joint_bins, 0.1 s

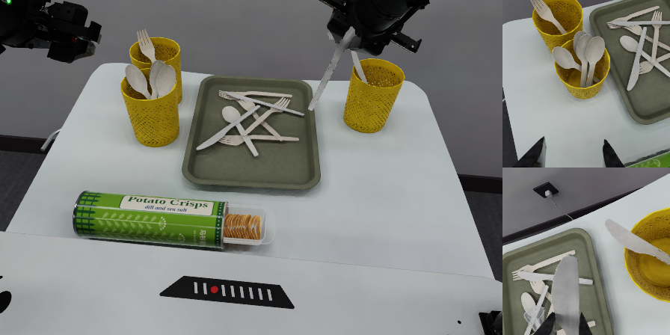R joints 23 95 65 -20 5 40, 414 -147 184, 60 17 -78, -21 -91 -36, 15. L joints -19 51 44 -37 -1 0, 263 209 246, 64 -23 -73, -34 -94 0, 35. Camera -166 -13 507, 68 0 -73, 4 -100 3

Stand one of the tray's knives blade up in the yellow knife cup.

124 124 124 135 128 113 0 128 128 128 128 128 128 104
